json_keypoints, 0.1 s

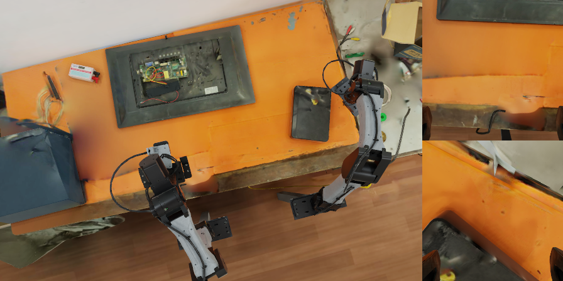R 355 -409 111, 6 -15 -99, -91 -41 0, 85. L 271 278 304, 47 2 -88, 0 -100 -2, 98. Camera 185 155 1408, 11 -3 -99, -25 -97 0
{"right": {"points": [348.0, -390.7, 229.6, 403.4, -386.9, 110.9, 307.4, -430.1, 111.4]}, "left": {"points": [215.4, 275.7, 410.5, 271.5, 219.1, 303.1, 271.2, 337.2, 305.6]}}

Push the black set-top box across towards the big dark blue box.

{"right": {"points": [390.4, -362.3, 229.3, 454.7, -370.1, 112.2, 342.4, -406.7, 112.6]}, "left": {"points": [215.3, 275.7, 410.5, 271.4, 219.0, 303.1, 271.2, 337.2, 305.7]}}
